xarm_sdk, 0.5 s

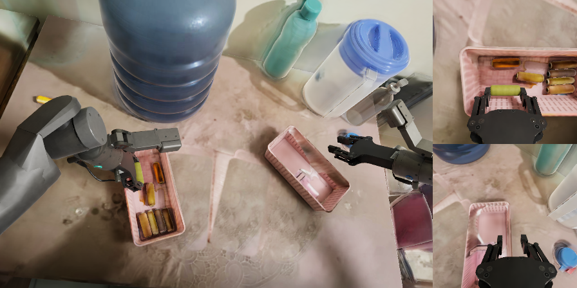R 439 -185 135, 49 51 -71, 73 -68 1, 34. L 321 291 45, 11 -29 -95, -94 -35 -1, 54. Camera 118 219 706, 42 -15 -89, 8 -98 21
right.set_servo_cartesian([438.8, -185.1, 134.8, 179.5, -45.0, 47.2])
right.set_gripper_position(401)
left.set_servo_cartesian([321.0, 290.6, 45.4, -179.6, -17.9, -69.6])
left.set_gripper_position(638)

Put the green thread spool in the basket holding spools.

right.set_servo_cartesian([438.9, -185.1, 134.8, 179.4, -45.0, 47.3])
right.set_gripper_position(413)
left.set_servo_cartesian([320.7, 290.5, 26.8, -179.9, -18.1, -69.6])
left.set_gripper_position(780)
